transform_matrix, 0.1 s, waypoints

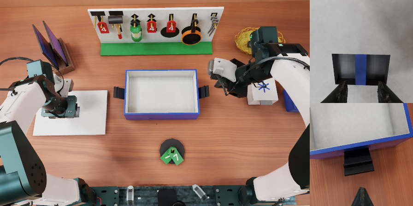R 337 -172 116, 9 49 -87, 98 -19 -1, 0. L 278 330 43, 5 1 -100, 1 -100 -1, 33. Camera 56 26 795, 32 1 -95, -1 -100 -1
right matrix: 0.171 0.981 0.088 0.337 0.852 -0.192 0.487 -0.172 0.495 -0.008 -0.869 0.116; gripper: 0.000
left matrix: 0.999 0.013 0.051 0.278 0.013 -1.000 0.013 0.330 0.051 -0.012 -0.999 0.043; gripper: 0.033

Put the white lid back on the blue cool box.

right matrix: 0.178 0.980 0.086 0.338 0.852 -0.198 0.485 -0.172 0.492 -0.013 -0.870 0.116
left matrix: 1.000 0.013 0.005 0.286 0.013 -1.000 0.004 0.332 0.005 -0.004 -1.000 0.023; gripper: 0.032
